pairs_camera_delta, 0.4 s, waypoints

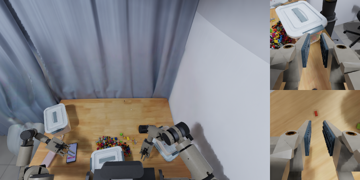R 67 566 1078, -22 89 39, -86 -37 35, 17. L -467 476 963, 79 58 20, -33 67 -66, 16. Camera 1258, 2 -70 -71

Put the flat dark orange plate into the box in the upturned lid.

R: position x=-27 y=+78 z=+17 rotation rx=+0.2 ry=-5.7 rz=-5.2 grip=+1 | L: position x=+0 y=+0 z=+0 grip=+1
